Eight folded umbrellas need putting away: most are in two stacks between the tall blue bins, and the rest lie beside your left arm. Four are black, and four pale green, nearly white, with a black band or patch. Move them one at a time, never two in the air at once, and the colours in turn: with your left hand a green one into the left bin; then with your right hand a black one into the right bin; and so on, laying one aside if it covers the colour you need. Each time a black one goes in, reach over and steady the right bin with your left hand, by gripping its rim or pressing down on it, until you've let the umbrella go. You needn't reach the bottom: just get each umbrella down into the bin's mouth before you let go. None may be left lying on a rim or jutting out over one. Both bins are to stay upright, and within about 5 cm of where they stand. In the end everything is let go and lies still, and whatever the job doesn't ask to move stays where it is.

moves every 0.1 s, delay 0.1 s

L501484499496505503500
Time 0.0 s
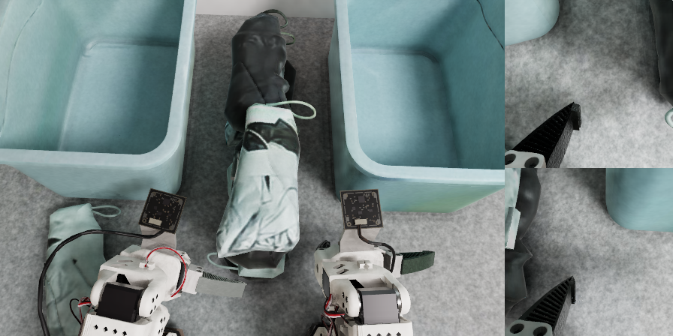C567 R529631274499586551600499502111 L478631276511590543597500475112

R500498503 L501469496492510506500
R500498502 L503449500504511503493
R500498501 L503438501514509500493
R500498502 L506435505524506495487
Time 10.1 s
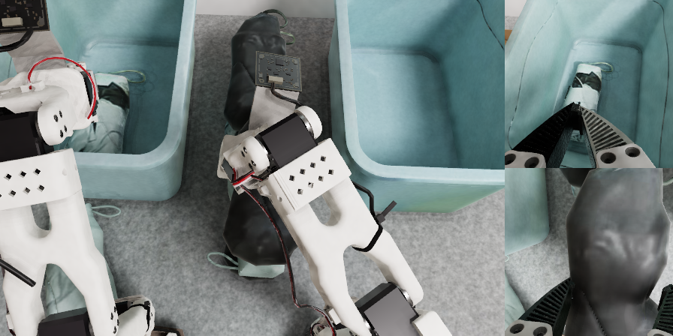C567 R501602285488597523599514492063 L458583309487568572599503515000

R499493501503501502490
R499493501503501503490
R499495501503500502490
R499496501
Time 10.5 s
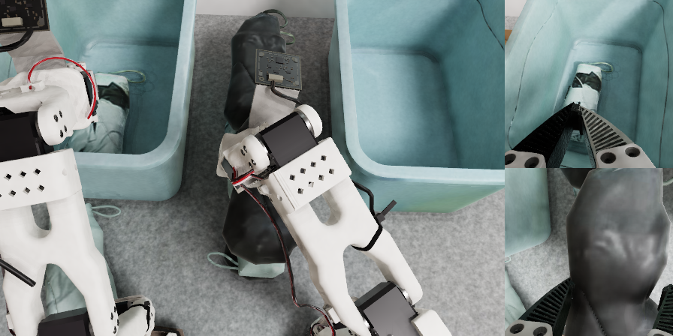C567 R501601285488596523599515492063 L458583309487568572599503515000

R499496501
R500497500
hold
hold
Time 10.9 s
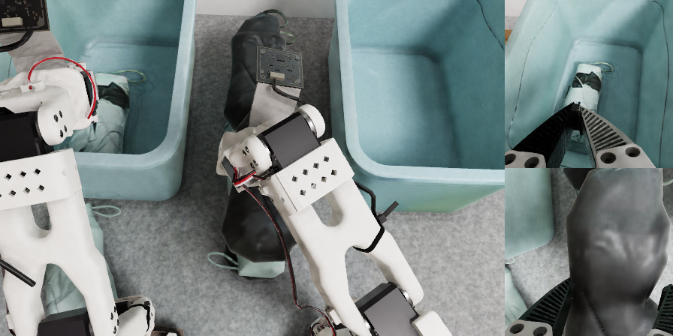C567 R501600286486596525598516492063 L458583309487568572599503515000

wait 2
R505490502507497502490 L518499498502506498500
R510480505515495504490 L535498497505511495500
R517468509523493503490 L551500495505517492500
R522463511528493500490 L561502495505521490500
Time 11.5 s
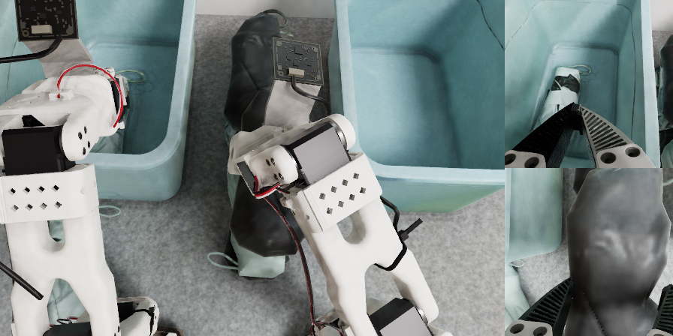C567 R504595287481591538598521499063 L469582308499565576600497503000

R527456515531495497490 L564501494504522488500
R532452518532499492490 L564501493503521488500
R542460522525504486490 L564501493502520488500
R550470525519509481490 L564503494500519488500
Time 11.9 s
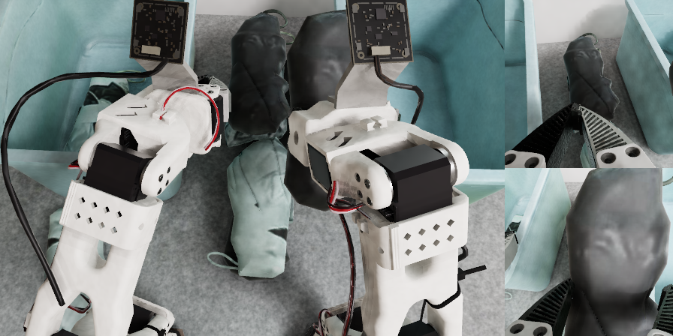C567 R519576295486566574599508511063 L501580305540555574592477467000

R547490524508510482490 L563505494498517488500
R541502521501508485490 L562507494498515488500
R530505517499505488490 L549516495499511491500
R523503514500503491490 L535527497499507495500
